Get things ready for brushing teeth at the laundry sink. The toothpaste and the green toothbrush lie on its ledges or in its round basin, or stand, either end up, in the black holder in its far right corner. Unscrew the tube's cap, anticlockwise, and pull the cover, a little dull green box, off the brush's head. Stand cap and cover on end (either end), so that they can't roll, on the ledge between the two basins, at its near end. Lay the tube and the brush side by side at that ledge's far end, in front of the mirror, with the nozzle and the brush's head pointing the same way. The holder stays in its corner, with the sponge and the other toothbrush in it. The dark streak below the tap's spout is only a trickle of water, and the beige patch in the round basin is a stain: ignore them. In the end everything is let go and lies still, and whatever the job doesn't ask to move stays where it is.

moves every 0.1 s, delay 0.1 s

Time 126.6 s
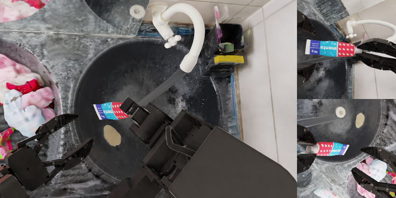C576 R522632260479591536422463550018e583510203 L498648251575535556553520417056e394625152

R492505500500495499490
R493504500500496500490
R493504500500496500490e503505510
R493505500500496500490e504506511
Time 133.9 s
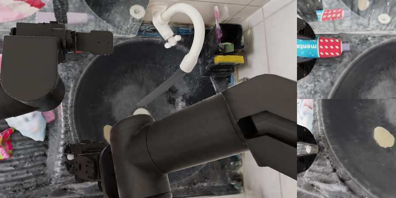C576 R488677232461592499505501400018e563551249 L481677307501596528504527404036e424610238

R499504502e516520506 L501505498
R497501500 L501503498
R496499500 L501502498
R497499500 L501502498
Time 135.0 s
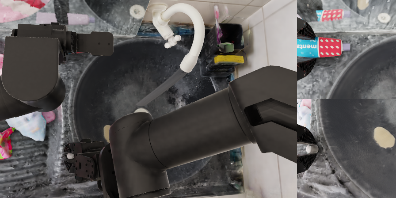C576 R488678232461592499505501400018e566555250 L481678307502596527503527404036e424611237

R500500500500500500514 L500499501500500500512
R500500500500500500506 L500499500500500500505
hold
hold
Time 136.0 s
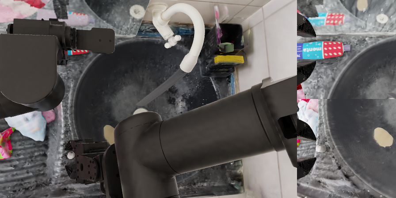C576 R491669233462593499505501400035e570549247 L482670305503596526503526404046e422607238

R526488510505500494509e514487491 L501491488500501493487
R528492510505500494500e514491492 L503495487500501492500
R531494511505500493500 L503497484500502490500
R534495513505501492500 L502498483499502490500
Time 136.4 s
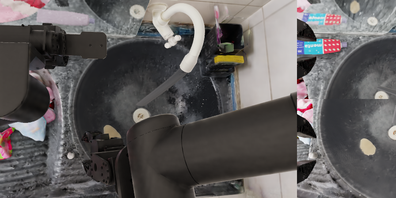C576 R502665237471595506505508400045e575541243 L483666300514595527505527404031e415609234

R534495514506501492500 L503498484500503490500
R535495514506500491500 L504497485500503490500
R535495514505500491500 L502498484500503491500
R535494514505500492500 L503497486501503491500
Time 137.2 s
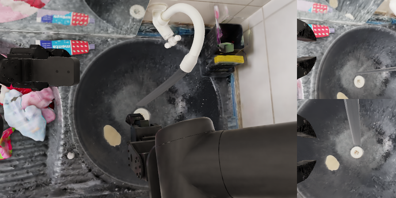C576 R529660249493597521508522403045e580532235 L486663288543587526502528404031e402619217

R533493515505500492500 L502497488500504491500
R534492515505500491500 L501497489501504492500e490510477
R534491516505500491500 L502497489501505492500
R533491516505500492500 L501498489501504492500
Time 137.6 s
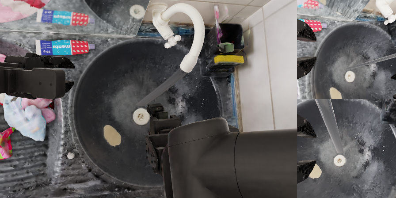C576 R542657256504596529512528405045e582529232 L488661283555580523498529404031e398622209

R532491515505500492500 L500498490501504492500
R532490515504499492500 L501497490501505492500
R532490516504499492500 L500498492501504492500
R531489517505500492500e499491491 L500498492501504492500
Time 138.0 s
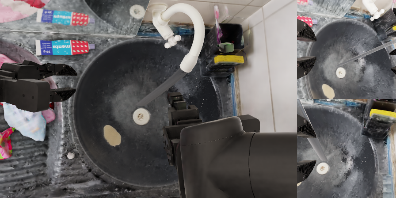C576 R554654264514592536517534407045e584527229 L490659279566572521495532405031e395624201

R530488518504500492500e498491491 L501498491501505492500
R530487518504499492500 L500499492501505492500
R529486520504499492500 L500499493501505493500
R528485520504499493500 L500499493501505493500
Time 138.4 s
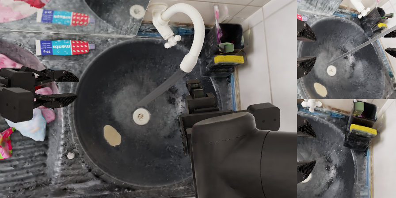C576 R566649272523588542522537410045e584524226 L492658275576563516491535407031e393624195

R526484522504499493500 L501498493501505492500
R524482522503499493500 L500498493501505493500
R521480524503498493500 L500498493502505493500
R518481522503498494500 L500498494502505493500
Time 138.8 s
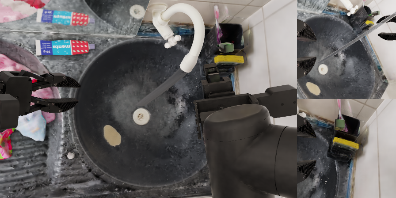C576 R575642281530583547529539413045e585522223 L493656271583554511487539409031e392625193

R512488513502499497500 L499501497500503496500
R507489511501499498500 L500500498500502497500
R504488512500499498500 L502498497501502496500
R504488513500499498500 L501499497501502496500
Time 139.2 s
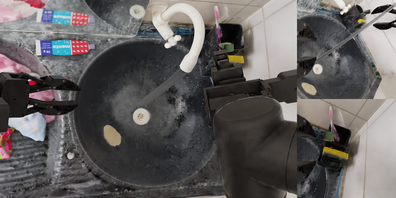C576 R578637288533581549533539414045e585520221 L493655270587548507485541410031e393626192

R504490511500499498500 L501500498500502497500
R503491508 L500500499500502498500
R502493507501499499500 L500499499
R502494506 L500499499501501498500
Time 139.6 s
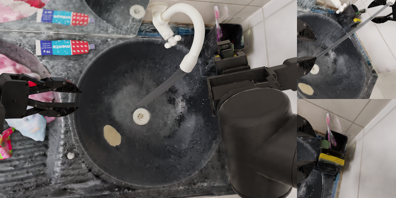C576 R579634292533580550535539415046e584519219 L494655269589545505484543411031e393627191

R503495504 L501499499
R502495504500500499500
R502496504 L500499499500501499500
R502495505500499499500e503502501
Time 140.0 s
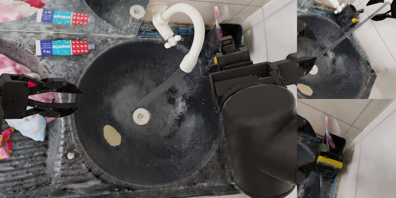C576 R579632293534580550536538415046e584518219 L494655268590544504483544412031e394627191

R502496503e505502501
R501498501
hold
hold
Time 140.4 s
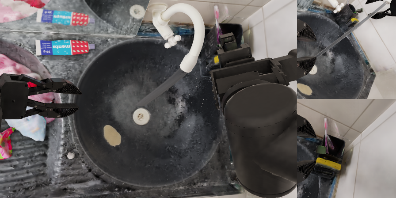C576 R580631294534580550537538415046e585519219 L494655268590543504483544412031e394627191

hold
R506512507501504501500
R511524514501507502500
R508521509499505502500
R507517508
R508519511
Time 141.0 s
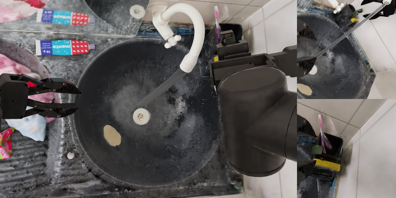C576 R583637299535580549531539413046e585524225 L494655268590543504483544412031e394627191

R508518507
R505512504
R502505502500500500460
R501502501500500500460
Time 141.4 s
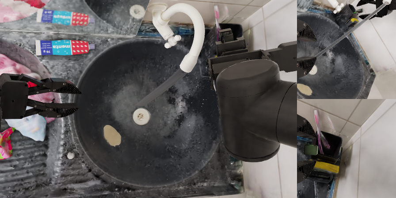C576 R585643302535580548530539413040e586527229 L494655268590543504483544412031e394627191

R501502500500500500465
R501502500500500500480
R501501500500500500480
R501501500500500500480
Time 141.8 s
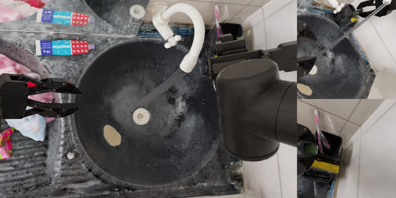C576 R585643302535580549531539413021e586527228 L494655268590543504483544412031e394627191

R501485496
R501470492
R500456489
R500452485e495468457
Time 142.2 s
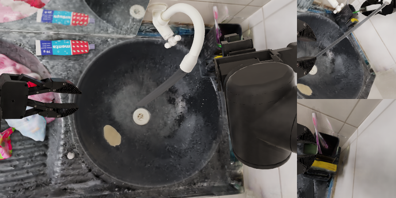C576 R585636299535580548530538413021e586522222 L494655268590543504483544412031e394627191

R500449483e494469451
R501448482
R499451482501501500490
R498454482
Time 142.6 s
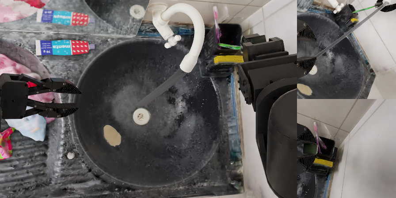C576 R585617291535581547530538412021e586512205 L494655268590543504483544412031e394627191

R492472482500505505490
R487490481499510509490
R482502481497512510490
R479507482497513511490
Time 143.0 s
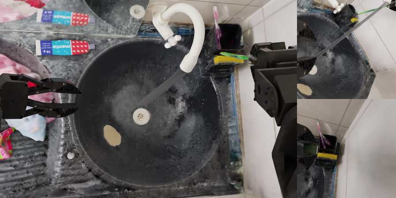C576 R582609282533585541517538409021e587509194 L494655268590543504483544412031e394627191

R478510483497513511490
R479510485497513511490e493499506
R479510486497513511490
R479509486497513510490
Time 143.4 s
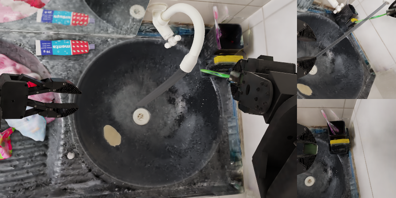C576 R573614274525592529491532406021e586509196 L494655268590543504483544412031e394627191

R478510487496514510490
R478510488497514510490
R479510488497514510490
R479510488497514510490
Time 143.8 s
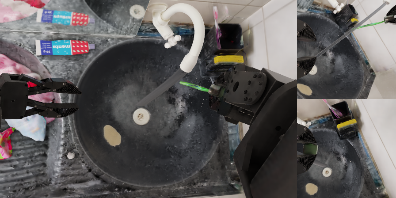C576 R564618267514597519466523409021e583509199 L494655268590543504483544412031e394627191

R479510490497514510490
R478510490497515510490e501503509
R478510491497515510490e502504509
R477511491497514510490
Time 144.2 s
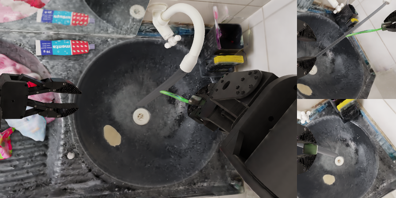C576 R554623262503599512444512418021e582509202 L494655268590543504483544412031e394627191

R478511493497515510490
R478511493497515510490
R478511494497515509490
R478511493497515509490
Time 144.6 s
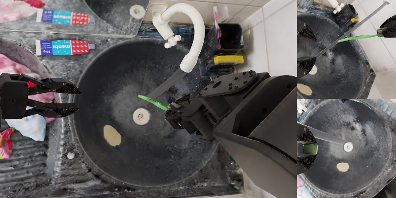C576 R544627258489599508426497432021e583510204 L494655268590543504483544412031e394627191

R477511494497515509490e508506508
R477511494497515509490e510507509
R474511494497515510490
R475511495496515509490
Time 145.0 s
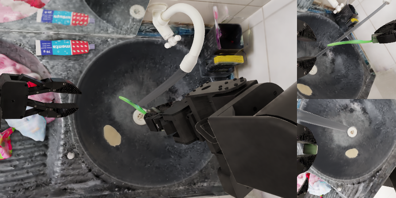C576 R533631256477597508414483451021e584512207 L494655268590543504483544412031e394627191

R478511496496514508490
R482510497498512506490
R486508496498510505490e506505506
R493505496498505502490e508505505
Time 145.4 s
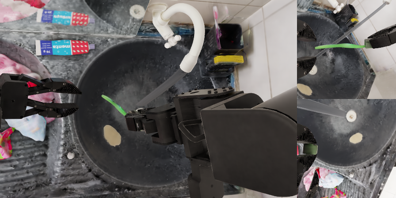C576 R524635255468594510409472470021e584513209 L494655268590543504483544412031e394627191

R492503498499503502490
R490503499499504503490
R491503498499505503490
R492503498499504502490
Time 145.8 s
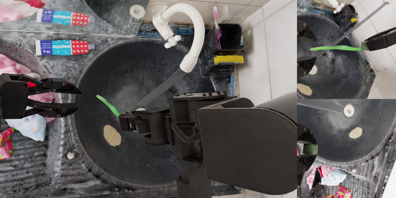C576 R521636255465593510408468476021e586514211 L494655268590543504483544412031e394627191

R493503498499503502490
R493503498499504502490
R493503498499504502490
R496502498
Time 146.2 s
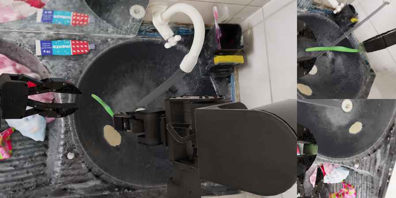C576 R518637255462592512408464484021e586515212 L494655268590543504483544412031e394627191

R498502498e504503502
Re504503502
hold
hold
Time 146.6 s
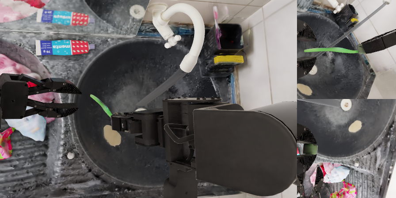C576 R517637254462592512408464485021e586516213 L494655268590543504483544412031e394627191

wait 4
L514506498499500499500
L528512496
L523509496
L516506498
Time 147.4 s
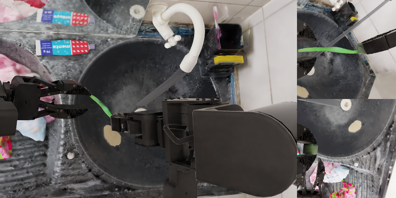C576 R517638254462592511408464484021e586516213 L500658267591542503483543411031e397630192

L517507501
L515507500
L510504500
L504502501500500500470
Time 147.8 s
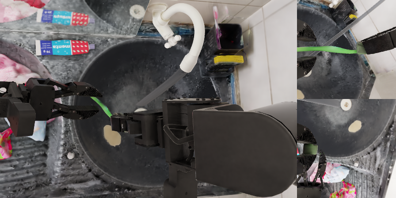C576 R517638254462592511408464484021e586516213 L506660267591542503483543411031e400633194

L501501501500500500470
L500500501500500500480
L500500500500500500492
L500500500500500500492
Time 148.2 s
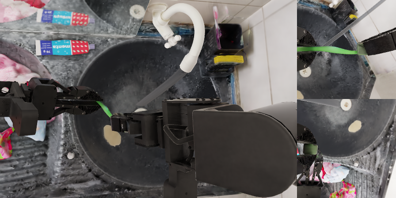C576 R517638254462592511408464484020e587516213 L507660268591542503483543411009e401633194

L500500500500500500492
R503494497 L497505503
R505489494 L495510506
R507487493 L491517509
R507487492 L488522510499498503492
R500494489498503499490 L488513515498497506493
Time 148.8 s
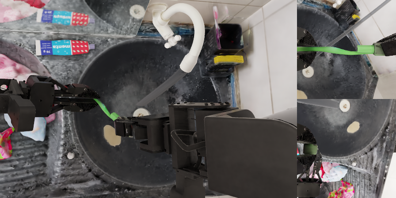C576 R519634252462592511408464484020e588514209 L505664270591542504483543411009e402634195

R494501483495505498490 L483511522496495510493
R487512480492506496490 L481504524496494513493
R482520481491507495490 L481500521495493515493
R488516487494503496490 L490496512498496509493
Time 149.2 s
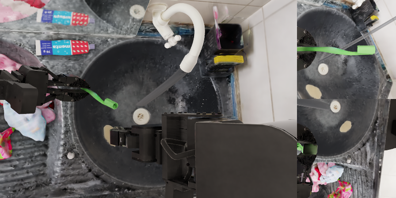C576 R516636246466594507406466496021e585513209 L498669277583556506484534407009e401631199

R488517486493503496490 L491496511498496510493
R483521484491507495490e486513529 L486501513495494515493
R480525481489506494490e487518535 L485496517497494516493e506493520
R478524480488506496490 L486496515497494516493e509493522
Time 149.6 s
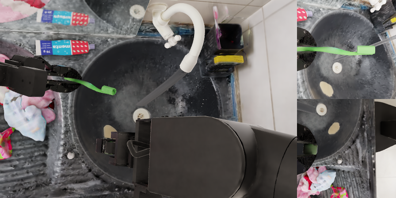C576 R510643239474597498404474507021e576516218 L491669283570571508486525404009e401628205

R479523482489506495490 L488496513496494516493
R481523482489506494490e485524532 L488497513496494516493
R482523484489506495490e491530533 L488497513497494516493
R480522482488507496490 L488498512497494517493
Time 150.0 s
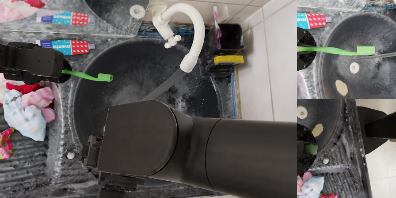C576 R503653232481597485403485521021e568524230 L485669288550586508491515401009e405624215

R482521484489506494490 L488499512497495517493
R483520485489505494490e489534527 L488499511496495517493
R485520488489505495490e497539527 L486499511496494518493
R484519487489505497490 L487499511497494518493
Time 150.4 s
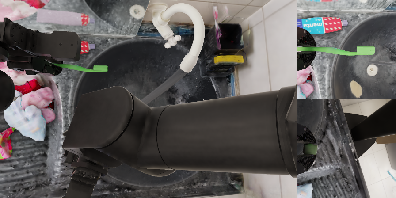C576 R497661226489595472405498531021e562536240 L479669292526596505497506400009e411616227

R491519493494503498490 L489502510498495516493
R496520497e503527513 L489505509498496514493e517473522
R499519499e509528513 L493512506498497508493e510481514
R498515496 L495513506500499504493
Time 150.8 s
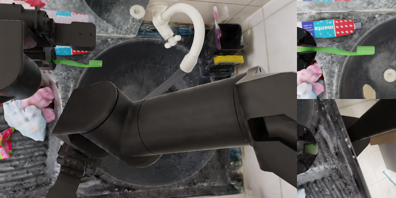C576 R494669224490594466406503534021e560547247 L474671295506600501503501400009e417608236

R499512498 L497514502
R499510500e509519507 L500512500
R500508500e513522507 L500511500
R498505497 L501509500
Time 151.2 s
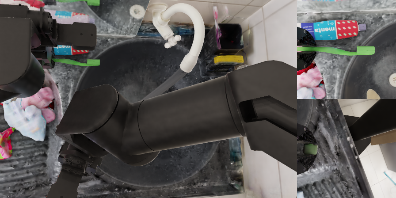C576 R494674224490594466406503534021e563554250 L473675296503600501503501400009e419607237

R498504497 L501507500e501497502
R499504499e508515503 L501506500e501496502
R499505500e511518504 L498504501
R498504497 L499506500
